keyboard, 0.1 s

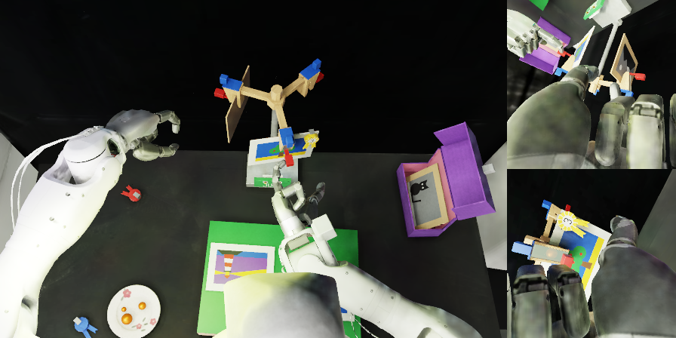R 117 984 479, 49 -8 87, 85 27 -45, 93, tips -62 -45 199, -60 -152 199, -22 -77 99, -1 -79 92, 17 -86 81. L -182 891 521, 51 84 15, -6 -14 99, 27, tips -45 80 195, -44 115 196, -20 76 100, 0 78 94, 19 84 83. Camera 1232, 0 90 45, 100 1 0

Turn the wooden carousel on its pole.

R> d6 w1 i1 z2
